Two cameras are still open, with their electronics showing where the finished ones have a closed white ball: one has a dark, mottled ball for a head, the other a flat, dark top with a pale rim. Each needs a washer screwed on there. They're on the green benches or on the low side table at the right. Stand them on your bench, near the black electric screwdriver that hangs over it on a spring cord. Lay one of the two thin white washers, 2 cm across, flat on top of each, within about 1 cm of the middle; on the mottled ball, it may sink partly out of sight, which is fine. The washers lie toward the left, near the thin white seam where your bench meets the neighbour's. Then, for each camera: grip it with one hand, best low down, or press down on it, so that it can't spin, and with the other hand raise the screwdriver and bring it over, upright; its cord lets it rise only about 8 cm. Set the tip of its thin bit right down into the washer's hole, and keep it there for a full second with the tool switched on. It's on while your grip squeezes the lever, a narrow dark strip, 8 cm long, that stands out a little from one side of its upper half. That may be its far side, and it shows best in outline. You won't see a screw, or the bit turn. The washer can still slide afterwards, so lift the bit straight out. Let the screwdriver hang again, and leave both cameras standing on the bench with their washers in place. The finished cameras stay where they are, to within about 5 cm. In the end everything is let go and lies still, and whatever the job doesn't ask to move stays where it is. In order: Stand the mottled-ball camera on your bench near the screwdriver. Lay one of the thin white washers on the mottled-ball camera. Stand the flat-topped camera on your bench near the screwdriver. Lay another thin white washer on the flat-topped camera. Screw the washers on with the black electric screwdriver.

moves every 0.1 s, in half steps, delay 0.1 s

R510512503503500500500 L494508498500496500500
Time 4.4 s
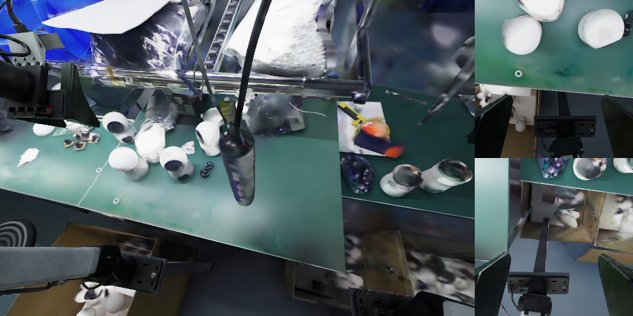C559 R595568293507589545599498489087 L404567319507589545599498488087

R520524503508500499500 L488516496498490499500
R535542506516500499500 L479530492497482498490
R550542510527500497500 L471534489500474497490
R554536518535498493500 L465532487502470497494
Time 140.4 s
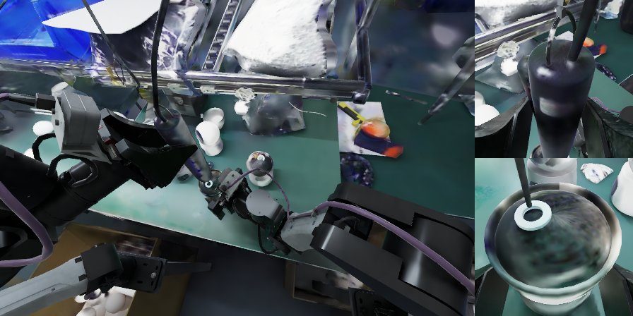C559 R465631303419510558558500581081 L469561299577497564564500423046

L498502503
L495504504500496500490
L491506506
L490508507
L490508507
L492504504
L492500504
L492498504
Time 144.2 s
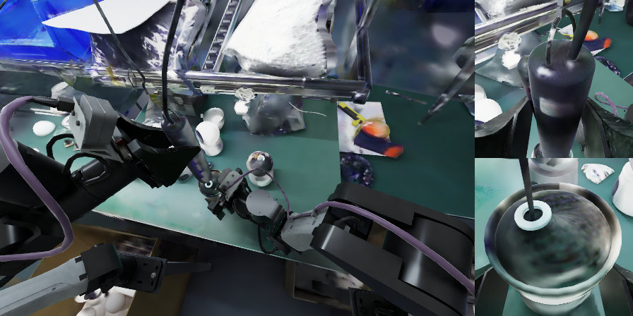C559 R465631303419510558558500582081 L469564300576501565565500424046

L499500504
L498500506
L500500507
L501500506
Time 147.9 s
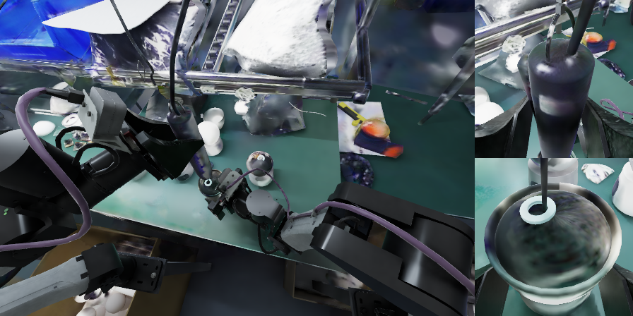C559 R465631303419510558558500582081 L470564304575501566566501425046

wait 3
L503498502
L505498504
L506498505
L506498505
L505498506
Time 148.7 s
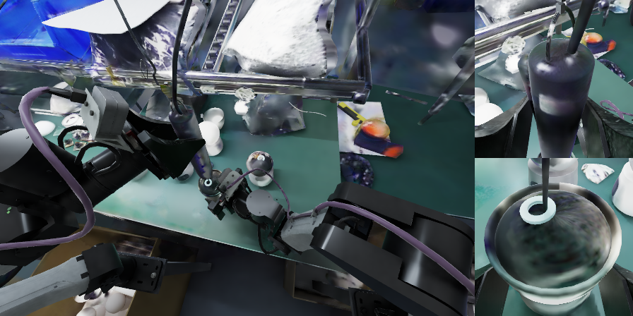C559 R465631303419510558558500582081 L471564304575501566566501425046

L505496506
L505496506
L505496506
L504496505
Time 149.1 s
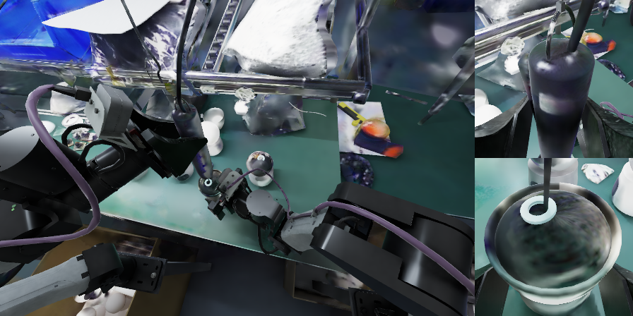C559 R465631303419510558558500582081 L472565305575501566566501425046

L500496503
L500496503
L499496502
L499496502
L499496502
hold
L499496502
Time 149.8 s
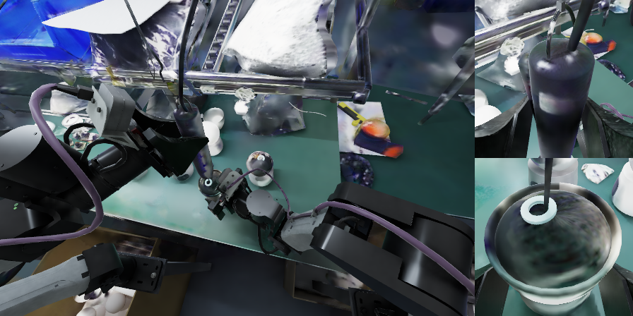C559 R465631303419510558558500582081 L472565305575501566566501425046

L499496502
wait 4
L500484500506500495490
L502470501510500490490
L502458501512500487490
L503444502515500483490
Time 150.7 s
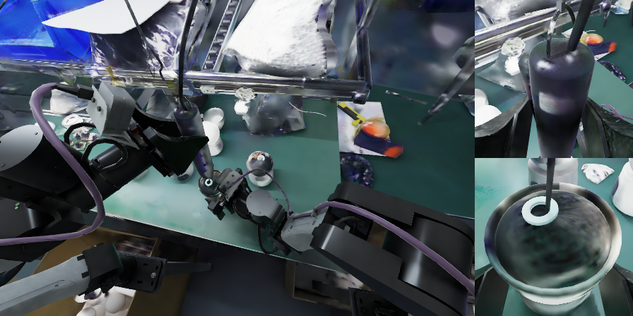C559 R465631303419510558558500582081 L472565306574500567567500426046

L504432501520500480490
L504424501521500478490
L501410498523502475490
L500398497527502473490
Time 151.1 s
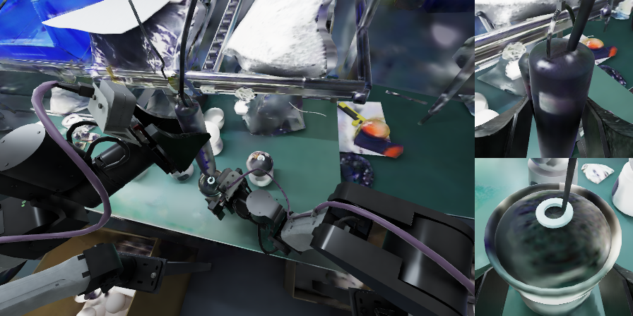C559 R465631303419510558558500582081 L473563307574498567567500426046

L498390496530502470490
L499382494531502468490
L496396492527502473490
L493410490522502477490
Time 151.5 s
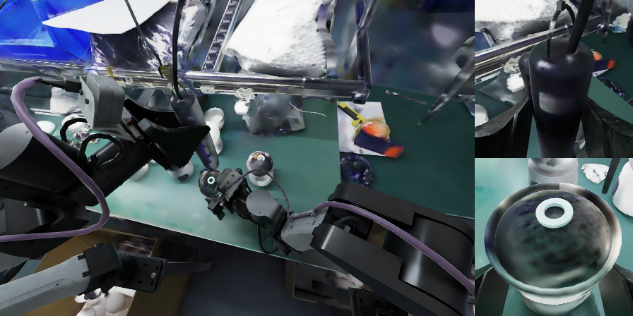C559 R465631303419510558558500582081 L474558307574490567567499426046

L486434485515502486490
L481452481510502493490
L481454481510502493490
L481464481508502496490
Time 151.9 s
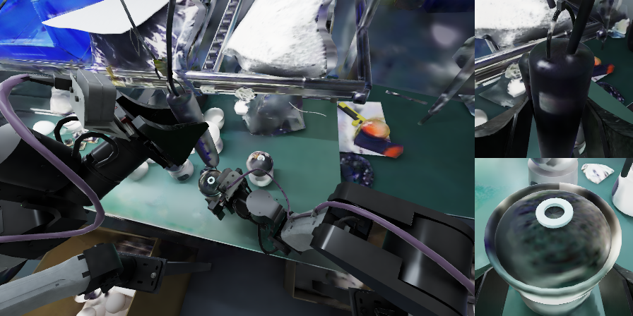C559 R465631303419510558558500582081 L473557307573489567567499426046

L483472483505502496490
L485478484504502498490
L485482484503502500490
L488482486
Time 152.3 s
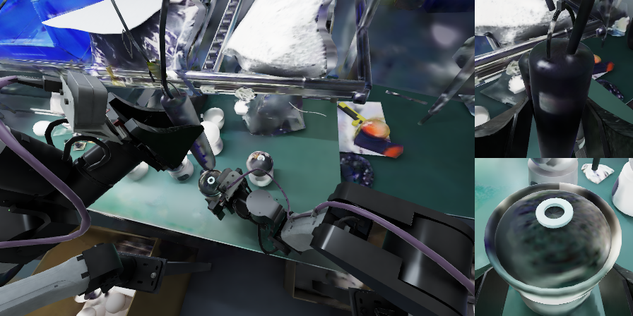C559 R465631303419510558558500582081 L472557305573489567567499426046

L489488487502502501490
L489494487
L488498486500502503490
L489498487
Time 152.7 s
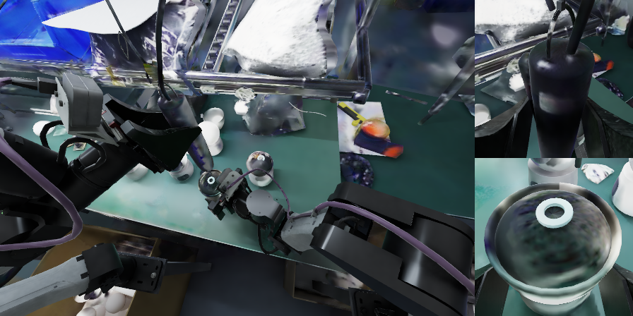C559 R465631303419510558558500582081 L471557304574490567567499426046

L493498490
L495498494
L495498494
L496498492
L496498492
L496498495
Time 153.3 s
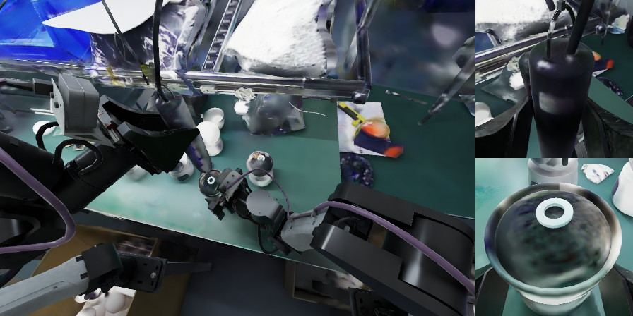C559 R465631303419510558558500582081 L470557304574491567567499426046

L498498496
L500498497
L501498496
L502498497
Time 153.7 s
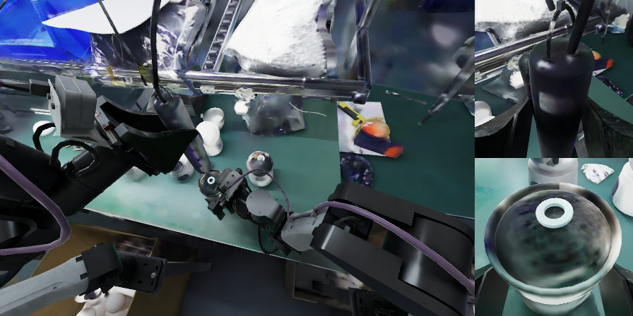C559 R465631303419510558558500582081 L470557303574491567567499426046

hold
hold
hold
hold
hold
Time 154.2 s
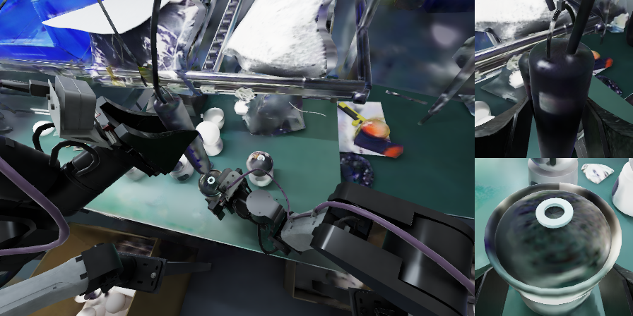C559 R465631303419510558558500582081 L470557303574491567567500426046

hold
R498500499500500500514
hold
R500500500500500500496
